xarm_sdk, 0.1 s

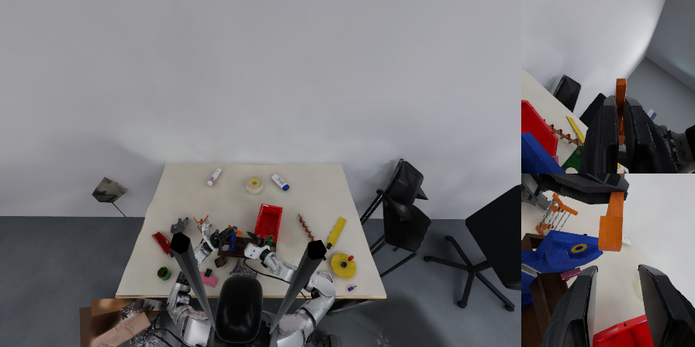R 335 26 203, 69 71 -13, 61 -48 62, 27. L 351 90 235, 50 -77 39, -77 -19 61, 6. Camera -49 -47 1061, 65 3 -76, 6 -100 1
right.set_servo_cartesian([334.7, 26.1, 202.8, 101.6, -50.4, 127.0])
right.set_gripper_position(281)
left.set_servo_cartesian([351.1, 90.3, 235.0, 57.5, -43.4, 56.6])
left.set_gripper_position(57)

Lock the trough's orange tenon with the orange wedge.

right.set_servo_cartesian([315.0, 11.5, 214.4, 100.3, -50.2, 129.2])
right.set_gripper_position(290)
left.set_servo_cartesian([339.2, 106.6, 260.9, 58.4, -54.4, 56.4])
left.set_gripper_position(0)
